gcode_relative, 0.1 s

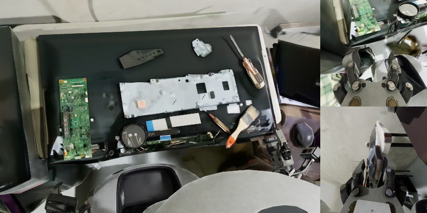R 192 -379 26, 100 6 -3, -2 -5 -100, 51. L 116 269 55, 81 -28 -52, -33 -94 -1, 78. Camera 177 179 911, 16 -20 -97, -14 -97 18

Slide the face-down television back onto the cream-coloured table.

T1 G91 G1 X-1.5 Y1.1 Z-2.5 A0.0 B0.0 C0.0 S11.0
T2 G91 G1 X0.0 Y0.0 Z0.0 A0.0 B0.0 C0.0 S78.2
